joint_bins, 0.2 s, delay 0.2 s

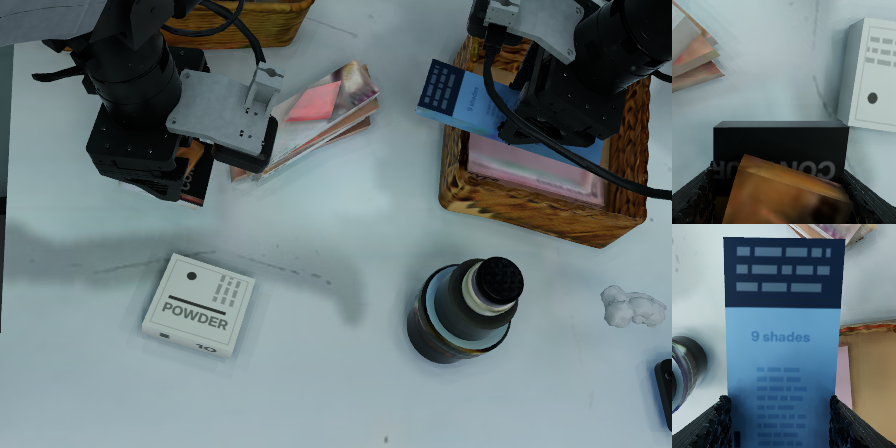R joints 50 94 84 -67 -5 -17, 214 -125 171, 8 23 -97, 92 -40 -2, 47. L joints -42 96 66 -52 17 62, 202 147 85, -12 -30 -95, -96 29 3, 52. Camera -123 198 733, 37 -25 -89, -10 -97 23

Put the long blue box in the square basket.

100 133 119 134 119 96 117 109 122 119 134 126 116 130
